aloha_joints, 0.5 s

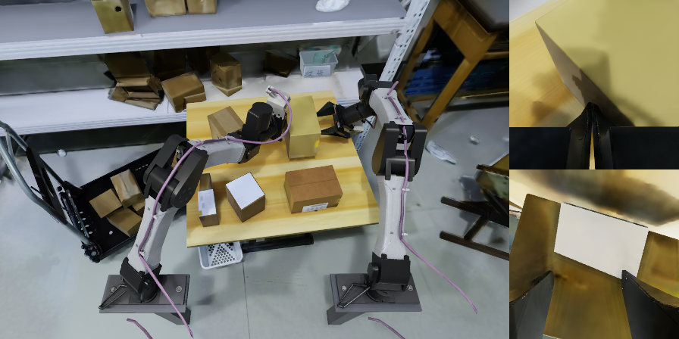R joints -4 147 134 -69 -45 77, 518 -201 85, 14 70 -70, -95 -9 -28, 62. L joints -38 129 90 23 -1 -3, 506 -80 102, 77 -57 -29, -58 -81 4, 0. Camera -169 15 849, 55 0 -84, 0 -100 0
[-0.661, 2.258, 1.566, 0.403, -0.026, -0.059, 0.00, -0.073, 2.571, 2.336, -1.203, -0.784, 1.343, 0.71]

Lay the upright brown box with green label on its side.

[-0.684, 2.227, 1.592, 0.396, 0.005, -0.075, 0.00, -0.041, 2.537, 2.363, -1.231, -0.838, 1.336, 0.70]
